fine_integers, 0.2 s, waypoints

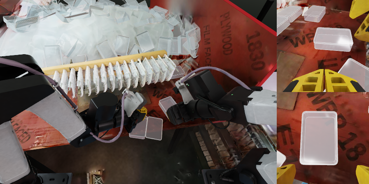R 233 -164 55, 50 22 -84, 41 -91 1, 74. L 235 -26 51, 47 -81 -36, -86 -50 0, 0. Camera -90 6 554, 64 -2 -77, -3 -100 1
23271,-16387,5490,-28437,-6132,-8501,7442,23462,-2612,5126,19168,-10995,13139,0

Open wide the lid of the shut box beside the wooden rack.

24297,-15413,5990,-28354,-6157,-8600,7356,23467,-2535,5201,19188,-10975,13255,0
